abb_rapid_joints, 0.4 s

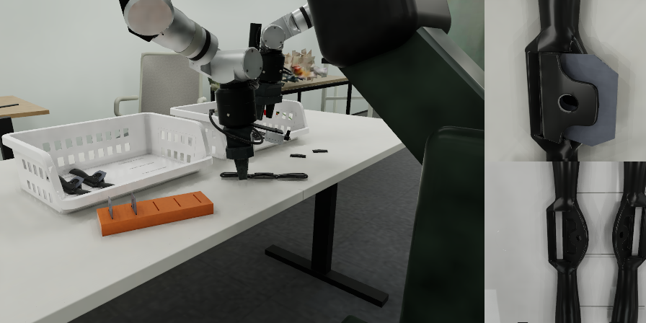R joints -59 -59 66 -81 -64 57 -47, 384 -278 88, 11 0 -99, 0 -100 0, 37. L joints -65 27 -90 -88 50 62 141, 198 24 23, -8 -7 -99, -66 75 0, 52. Camera -387 640 307, 66 -69 -30, -73 -69 0
T_ROB_R: MoveAbsJ [-59.0,-59.3,65.7,-81.2,-64.3,56.8,-47.2], vmax, fine, tool0;
T_ROB_R: g_MoveTo 37.5;
T_ROB_L: MoveAbsJ [-64.6,26.9,-89.9,-88.5,49.7,61.6,141.0], vmax, fine, tool0;
T_ROB_L: g_MoveTo 52.4;

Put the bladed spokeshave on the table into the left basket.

T_ROB_R: g_MoveTo 38.0;
T_ROB_L: MoveAbsJ [-66.6,26.1,-93.2,-87.0,50.9,58.7,139.0], vmax, fine, tool0;
T_ROB_L: g_MoveTo 52.2;
